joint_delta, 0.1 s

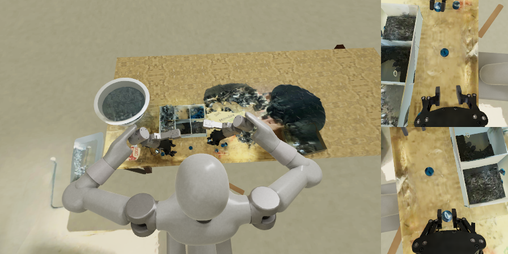R joints 62 53 -62 -108 31 50 59, 395 -78 45, 7 56 -83, 99 -12 0, 19. L joints -63 65 66 -115 -38 45 -56, 357 123 45, 7 -56 -82, -99 -13 0, 32. Camera -95 45 1158, 46 -2 -89, -5 -100 -1

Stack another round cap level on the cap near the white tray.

R503481494496497510496487 L501527499498502478485501
